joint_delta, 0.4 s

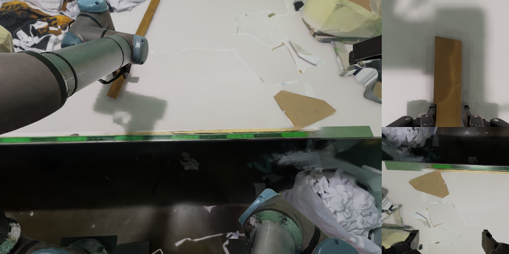R joints 46 -127 110 -94 -71 -41, 371 -352 436, 49 0 -87, -2 100 -2, 88. L joints 75 -56 92 -124 -90 0, 660 260 28, -2 0 -100, 26 97 0, 39. Camera 76 10 778, 42 -3 -91, -3 -100 1

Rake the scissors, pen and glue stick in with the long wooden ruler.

L514519486489499534461
